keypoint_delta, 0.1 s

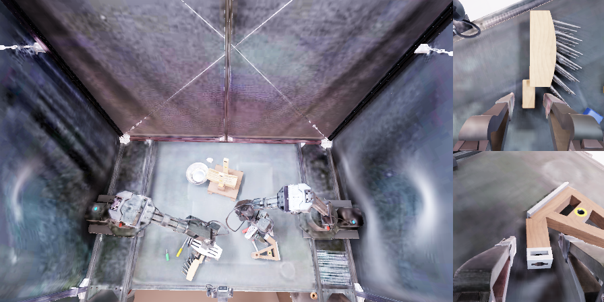R 220 1123 62, 68 44 -59, -61 -10 -78, 44. L -96 1117 -17, -14 94 -33, -91 1 41, 35. Camera 1142, 1 91 42, 100 -1 0

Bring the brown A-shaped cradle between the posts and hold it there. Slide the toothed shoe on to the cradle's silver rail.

R500500500479496473521504527 L500500500531500486469501514
